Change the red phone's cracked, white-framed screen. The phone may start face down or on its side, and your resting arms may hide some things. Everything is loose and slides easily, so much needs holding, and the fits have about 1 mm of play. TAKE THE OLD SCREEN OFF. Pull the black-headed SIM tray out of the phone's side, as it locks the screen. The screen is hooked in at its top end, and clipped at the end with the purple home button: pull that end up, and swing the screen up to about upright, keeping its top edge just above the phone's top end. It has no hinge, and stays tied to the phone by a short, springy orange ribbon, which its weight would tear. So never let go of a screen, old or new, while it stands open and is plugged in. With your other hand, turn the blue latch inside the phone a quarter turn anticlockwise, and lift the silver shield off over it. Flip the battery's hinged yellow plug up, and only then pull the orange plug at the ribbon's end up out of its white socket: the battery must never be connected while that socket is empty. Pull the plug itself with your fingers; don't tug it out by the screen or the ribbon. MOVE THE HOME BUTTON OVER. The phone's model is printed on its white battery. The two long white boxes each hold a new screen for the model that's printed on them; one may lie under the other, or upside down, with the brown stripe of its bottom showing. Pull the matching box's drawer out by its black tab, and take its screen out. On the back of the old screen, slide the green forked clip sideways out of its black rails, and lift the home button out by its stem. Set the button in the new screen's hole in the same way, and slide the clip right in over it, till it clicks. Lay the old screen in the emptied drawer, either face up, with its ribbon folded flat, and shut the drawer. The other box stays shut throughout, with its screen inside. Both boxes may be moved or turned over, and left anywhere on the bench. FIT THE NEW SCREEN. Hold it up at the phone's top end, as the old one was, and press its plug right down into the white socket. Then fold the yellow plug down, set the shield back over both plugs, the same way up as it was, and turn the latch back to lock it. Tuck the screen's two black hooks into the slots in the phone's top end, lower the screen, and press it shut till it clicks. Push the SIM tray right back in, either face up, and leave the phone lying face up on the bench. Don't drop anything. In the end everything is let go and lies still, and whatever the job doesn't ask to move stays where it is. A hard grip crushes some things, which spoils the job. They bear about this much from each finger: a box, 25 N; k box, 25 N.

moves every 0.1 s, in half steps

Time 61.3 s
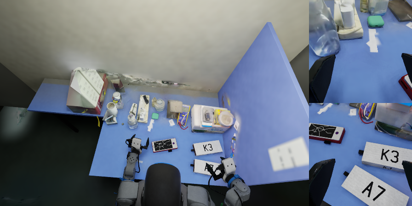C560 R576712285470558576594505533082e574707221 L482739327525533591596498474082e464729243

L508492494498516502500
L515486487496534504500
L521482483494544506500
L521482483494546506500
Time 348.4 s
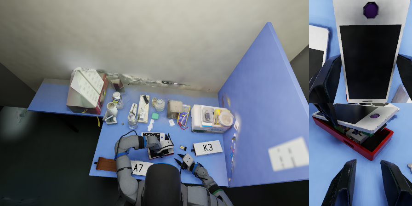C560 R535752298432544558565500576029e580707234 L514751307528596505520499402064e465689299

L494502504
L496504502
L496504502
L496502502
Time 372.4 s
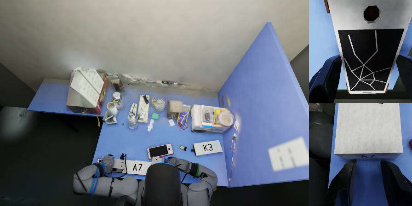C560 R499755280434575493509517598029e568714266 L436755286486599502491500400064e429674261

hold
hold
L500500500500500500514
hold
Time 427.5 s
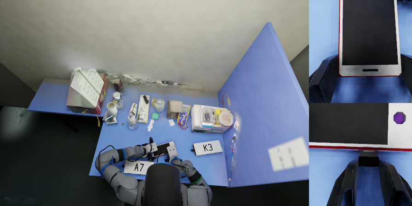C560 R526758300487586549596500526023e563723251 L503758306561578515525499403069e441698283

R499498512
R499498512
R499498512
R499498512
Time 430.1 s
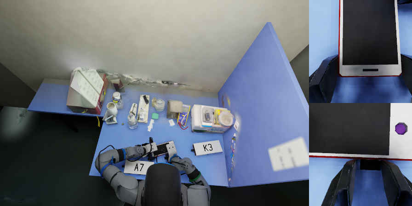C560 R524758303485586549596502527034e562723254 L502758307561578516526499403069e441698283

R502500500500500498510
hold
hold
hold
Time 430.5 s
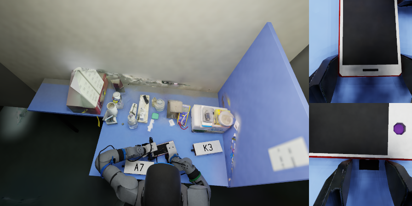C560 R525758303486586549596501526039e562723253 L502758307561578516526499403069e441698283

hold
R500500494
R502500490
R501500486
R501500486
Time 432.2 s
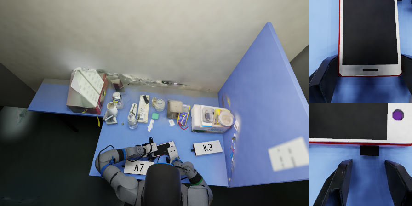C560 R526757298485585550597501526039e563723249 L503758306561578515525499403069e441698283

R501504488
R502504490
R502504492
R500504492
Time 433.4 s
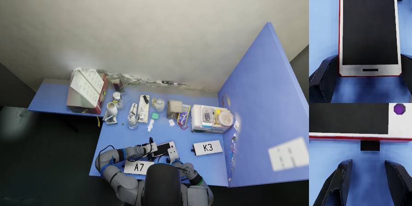C560 R526757297486586550597501526033e563722247 L503758306561578515525499403069e441698283

R500500500500500500469
R500500500500500500481
hold
hold
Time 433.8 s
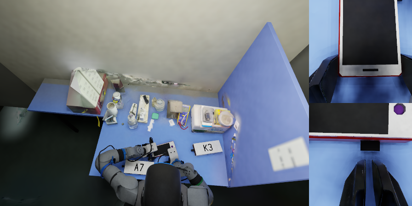C560 R526757297486586550597501526008e563722248 L503758306561578515525499403069e441698283

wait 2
R500500502
R500502506
R498502508
R498502510
R499500512
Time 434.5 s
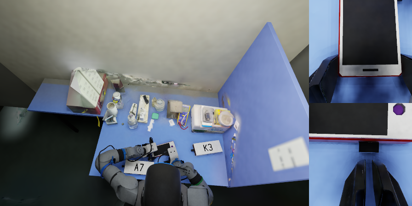C560 R526758297486586549597501526008e563722248 L503758306561578515525499403069e441698283

R499500512
R499500512
R498500510
R499498512
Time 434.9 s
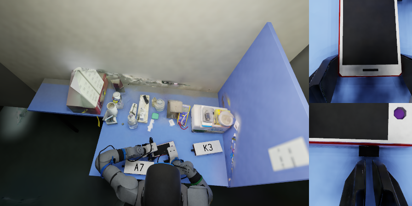C560 R526758299486586549597501526008e563723249 L503758306561578515525499403069e441698283

R499498512
R497498512
R498498510
R498496508
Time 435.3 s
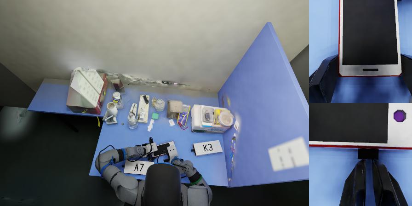C560 R526759300486586549597501526008e563723250 L503758306561578515526499403069e441698283

R498494508
R498494508
R498494508
R498494508
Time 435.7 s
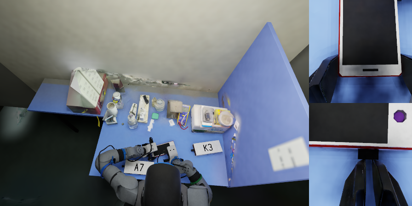C560 R526759300486586549596500526008e563723251 L503758306561578515526499403069e441698283

R498496506
R500496506
R500496504
R500496502
R500498502
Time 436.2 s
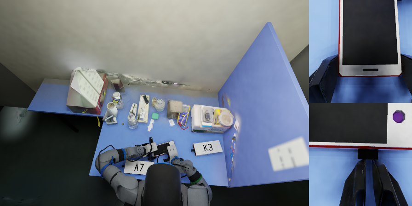C560 R526759300486586549597500526008e563722251 L502758307561578516526499403069e441698283

hold
R502494490
R505490480
R503490476
R507490476498494498500
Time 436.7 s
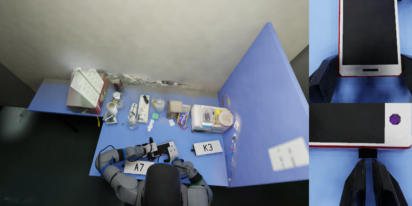C560 R526756299486584552597501525008e564722249 L503758306561578515526499403069e441698283

R511484477496490498500
R515478479496486498500
R513478479496486500500
R515482487498478500522 L500500500500500500514
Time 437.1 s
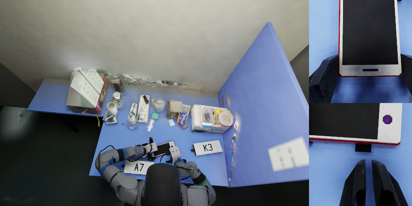C560 R529751298483584551595501531012e567720249 L503758306561578515526499403070e441698283

R522486491500472500522
R524490495500470500513 L500500502500500500496
R526492497500468500500 L500500502500500500504
R532492500502468498500 L500500502502500500506
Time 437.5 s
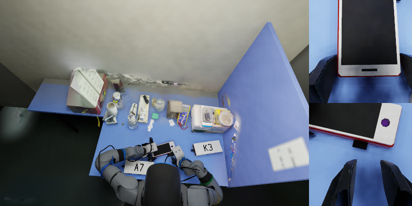C560 R532749297472583548588502548029e574715250 L503758306561578515525499403078e441698283

R534492500502472496500 L500500502502500500507
R534492502502472498500
R532492502502470498500e546438494
R534492506504474498500
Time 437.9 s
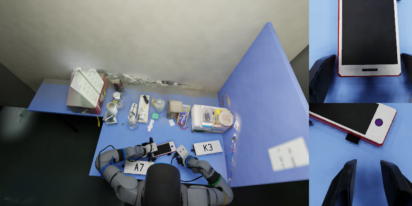C560 R537746298464582544578501563029e582706249 L503758306561578515525499403081e441698283

R526494503502478498500 L494490498
R520498501500482500500 L486482497
R524502501500486498500 L482476495
R524502501500488498500 L486474497
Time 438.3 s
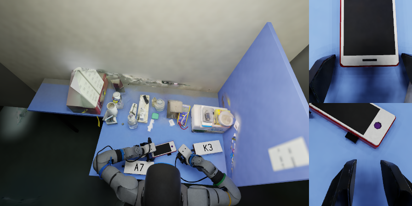C560 R539744299457580541569501572029e586699249 L500756306560579515525500403081e439695282

R524502501500490496500 L490474498
R526504499498492496500 L490476498
R524506499498494496500 L492480498
R520508499 L492482500
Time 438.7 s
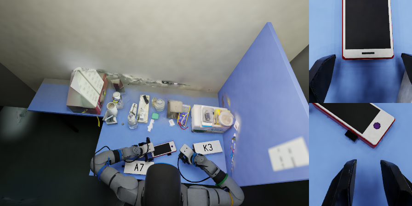C560 R540743299453579539565500576029e587696248 L498753305560578515525500403081e437693280

R518508499498502494500 L492482500
R518510497496504494500 L492484500
R518510497496504494500 L492484500
R516510497496504494500 L494486500
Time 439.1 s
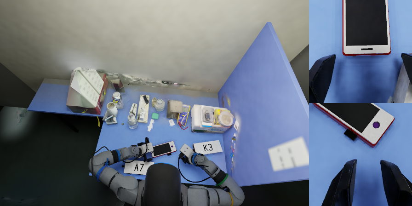C560 R541744299454580539565500576029e587696248 L496751304560578515525500403081e436691279

R512508497498504496500 L494486502
R510504498 L496486502
R506502500 L496486502
R502498504 L496488502
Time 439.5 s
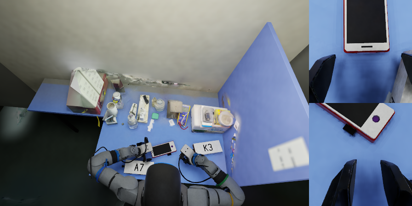C560 R542745298456581538565501576029e587696247 L495750304560578515525500403081e435690278

L496488502
L494488502
L494488502
L496488502
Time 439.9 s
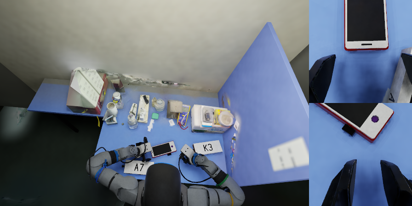C560 R542745298456581538566500576029e587696247 L494749304560578515525500403081e435688277

L496488502
L496488502
L496488502
L496488502
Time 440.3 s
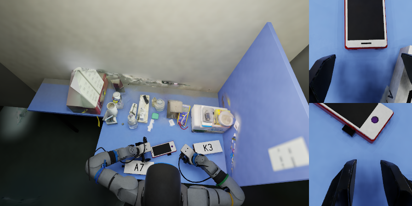C560 R542745299456581538565500576029e587696247 L494747304560578515525500403081e434687277

L496490502
L498494502
L500494504
L500496504
L500496504
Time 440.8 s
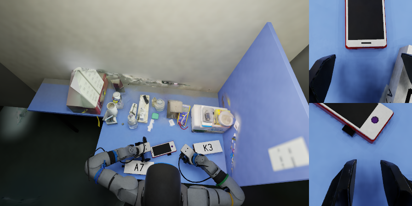C560 R542745299455581538565500576029e587696248 L493747304561578515525500403081e434687276

L500496502
L500498502
hold
hold
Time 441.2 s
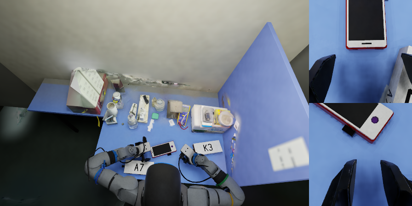C560 R542745299455581538565500576029e587696248 L494746304561578515525500403081e434687276

hold
hold
hold
hold
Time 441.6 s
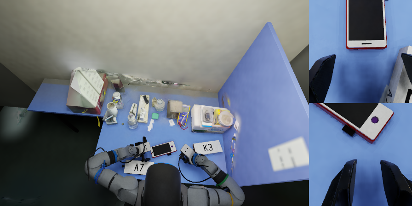C560 R542745299455581538565500576029e587696248 L494746304561578515525500403081e434687276

hold
hold
hold
hold
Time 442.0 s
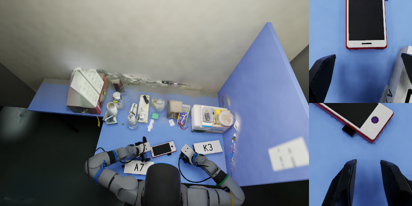C560 R542745299455581538565500576029e587696248 L493746304561578515525500403081e434687276

hold
hold
hold
hold
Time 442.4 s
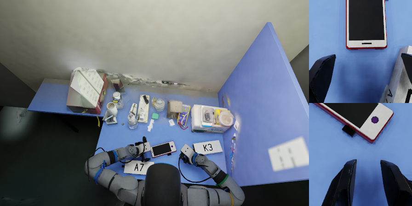C560 R542745299455581538565500576029e587696248 L493746304561578516525500403081e434687276

done
